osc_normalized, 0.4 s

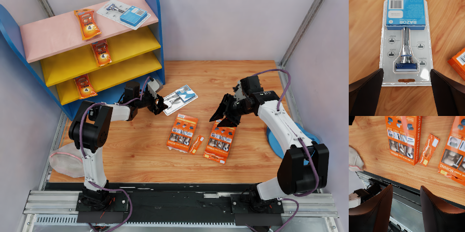R 289 -148 171, 27 56 -78, -24 -75 -62, 41. L 457 83 62, 52 -76 -38, -82 -57 3, 67. Camera -159 0 965, 51 2 -86, 1 -100 -2

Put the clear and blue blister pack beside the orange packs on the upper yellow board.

[-0.004, -0.001, -0.001, -0.001, 0.004, 0.000, 0.11, 0.091, -0.122, -0.198, -0.003, -0.008, 0.014, -0.48]
